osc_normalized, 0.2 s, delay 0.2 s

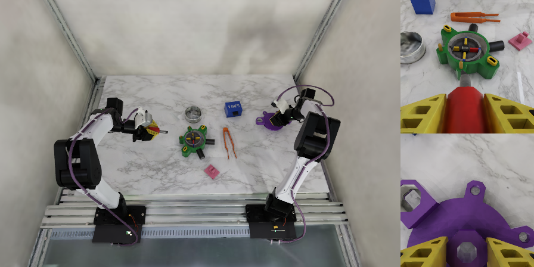R 443 -389 50, 41 40 -82, 71 -70 2, 32. L 312 168 149, 12 -87 -48, -99 -14 1, 30. Camera -171 -4 943, 51 -2 -86, -1 -100 1

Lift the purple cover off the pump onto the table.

[0.001, 0.002, -0.033, 0.000, 0.000, 0.000, 1.00, 0.000, 0.000, 0.000, 0.000, 0.000, 0.000, 1.00]
